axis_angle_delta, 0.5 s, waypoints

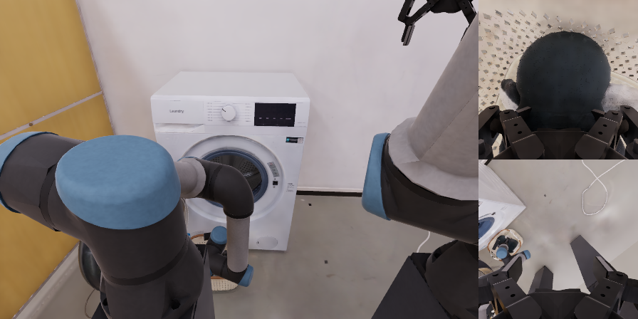R 337 -257 1063, 2 -1 -100, -67 -74 -1, 85. L 515 278 70, 24 20 -95, 33 -94 -12, 21. Camera -211 109 1114, 85 4 -52, 5 -100 0

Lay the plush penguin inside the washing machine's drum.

left position: -1.0 -1.0 8.0; rotation: 0.02 -0.48 0.88 0.4; gripper: 0.0
